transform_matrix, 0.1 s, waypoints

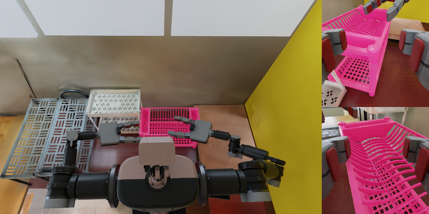R 448 -109 293, 40 86 -33, 90 -43 -2, 106. L 404 118 304, 21 -92 -32, -97 -23 0, 106. Camera -151 -4 1473, 54 -2 -84, -3 -100 0
right matrix: 0.154 0.905 0.397 0.448 0.293 -0.425 0.856 -0.109 0.944 -0.016 -0.331 0.293; gripper: 0.106
left matrix: 0.075 -0.974 0.214 0.404 -0.309 -0.226 -0.924 0.118 0.948 0.003 -0.318 0.304; gripper: 0.106

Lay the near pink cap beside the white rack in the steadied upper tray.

right matrix: 0.151 0.905 0.398 0.448 0.305 -0.425 0.852 -0.110 0.940 -0.008 -0.340 0.290
left matrix: 0.074 -0.974 0.215 0.405 -0.310 -0.227 -0.923 0.116 0.948 0.002 -0.319 0.304
